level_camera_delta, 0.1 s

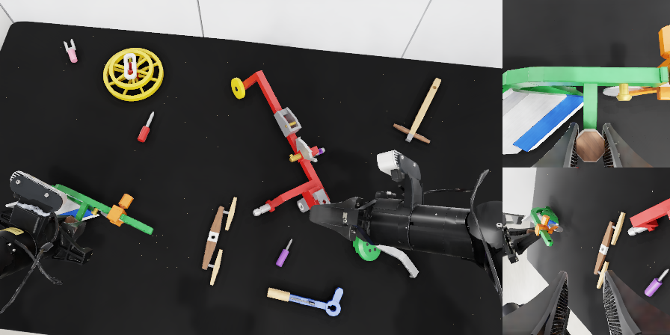R 103 636 176, -80 53 27, 57 81 12, 24. L -284 730 185, 22 86 46, 91 -1 -42, 16. Camera 800, 0 93 36, 100 0 0

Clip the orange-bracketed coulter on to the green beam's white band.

R500500500500500500499 L499506499500500501484
